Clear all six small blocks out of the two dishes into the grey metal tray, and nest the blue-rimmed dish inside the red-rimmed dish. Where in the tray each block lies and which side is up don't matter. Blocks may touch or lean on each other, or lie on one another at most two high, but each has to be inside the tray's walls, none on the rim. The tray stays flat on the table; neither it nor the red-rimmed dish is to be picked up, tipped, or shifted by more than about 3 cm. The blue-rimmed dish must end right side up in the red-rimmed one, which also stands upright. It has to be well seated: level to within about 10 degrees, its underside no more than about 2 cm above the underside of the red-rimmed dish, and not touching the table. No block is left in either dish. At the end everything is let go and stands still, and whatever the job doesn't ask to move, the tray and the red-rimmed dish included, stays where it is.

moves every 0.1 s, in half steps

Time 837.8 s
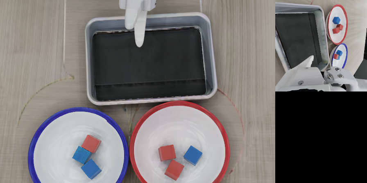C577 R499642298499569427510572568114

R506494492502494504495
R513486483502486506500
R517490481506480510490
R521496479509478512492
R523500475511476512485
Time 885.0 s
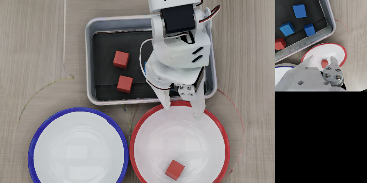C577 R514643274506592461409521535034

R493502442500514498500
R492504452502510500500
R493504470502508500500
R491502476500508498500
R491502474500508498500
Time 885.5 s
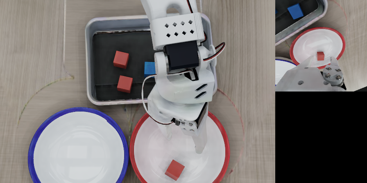C577 R514643264505591460411522539034

R491502476500508498500
R491502484502506500500
R491504488
R491506486
R489506486500506500500
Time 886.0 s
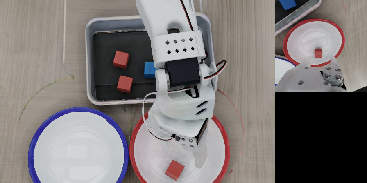C577 R514644260504591459411522541034

R489506488
R489506486
R492504490
R492502498
R490498500
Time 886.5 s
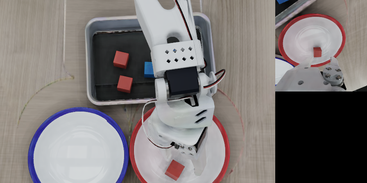C577 R514646258504591459412522541034

R492498500
R492498500
R492498500
R494498500
R496498498
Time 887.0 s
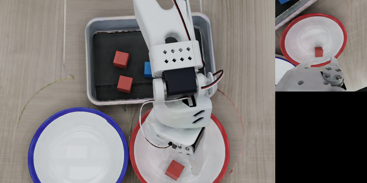C577 R513646258503591460412522542034

hold
hold
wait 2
R498510496500502500500
R498518494
R496528492
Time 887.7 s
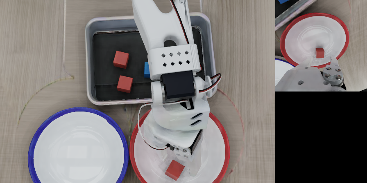C577 R512648258503592460413521544034

R493528488498502500500
R496526490
R498520492
R498512492
R500508494
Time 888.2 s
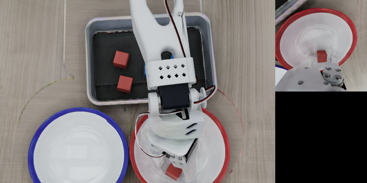C577 R511652256502592460413521545034

R502504496498500500466
R500502498498500500466
R500502498498500500479
R500502498498500500481
R502500498498500500481
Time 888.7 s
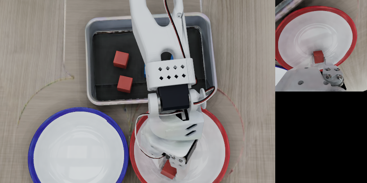C577 R511652256502591459413522544020

R500500498498500500481
R500482504
R501462512
R499450520
R495440522500502498490
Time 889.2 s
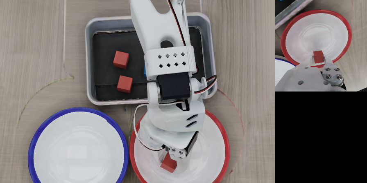C577 R511646258502591459413522545020

R499466516
R498488506
R498500506
R500498504
hold
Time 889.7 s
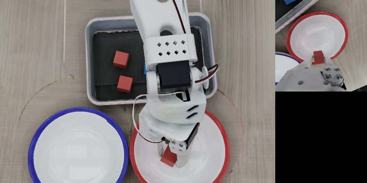C577 R511643259502591459414523545020

hold
hold
hold
hold
hold
R505492516500498500490
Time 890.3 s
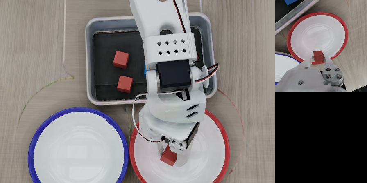C577 R510643261502592461414522546020

R509486532498496498490
R512484540496494498490
R512488544498492498490
R514494549500492500490
R512496553500492500490
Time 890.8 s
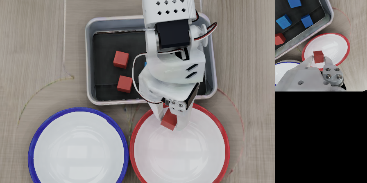C577 R511642273504593464413521544020

R513500559500490500490
R513502563500488498490
R515506565500486500490
R513506563500484500490
R510504542498486500490
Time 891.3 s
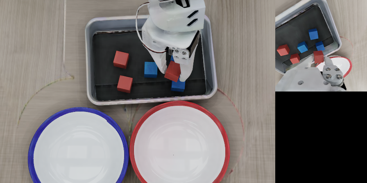C577 R513644290507595468410519539020

R512506542498486500490
R511514556500484500490
R510512550500484500490
R510514536498486500490
R509518530500486500490
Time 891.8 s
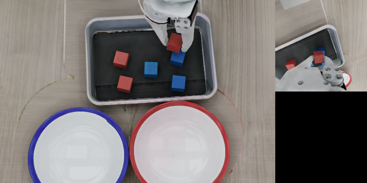C577 R514648302509595472407518531020

R507518524498488500490
R507514518496490500490
R506506508496492500490
R506506502498494500490
R506510500498494500490
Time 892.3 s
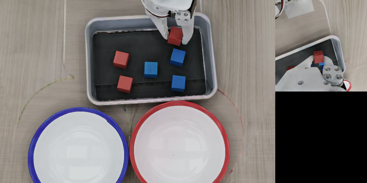C577 R515651305511595471406519527020

R504514502498494500490
R504514504498494500490
R504516506500494502490
R504514504502494502490
R502508504502494502514
